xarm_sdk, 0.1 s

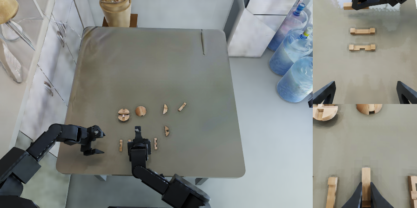R 445 30 35, 64 5 -77, 9 -100 1, 10. L 417 201 68, 3 -64 -77, -100 -5 0, 81. Camera 78 -49 1154, 45 0 -89, 3 -100 1
right.set_servo_cartesian([445.3, 29.8, 35.4, 179.0, -39.9, 5.8])
right.set_gripper_position(85)
left.set_servo_cartesian([416.9, 201.1, 67.5, -179.9, -39.9, -87.0])
left.set_gripper_position(687)

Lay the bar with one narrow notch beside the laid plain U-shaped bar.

right.set_servo_cartesian([432.9, 38.8, 29.7, 179.5, -39.9, 5.2])
right.set_gripper_position(18)
left.set_servo_cartesian([416.9, 201.0, 67.5, -179.9, -39.9, -87.0])
left.set_gripper_position(694)
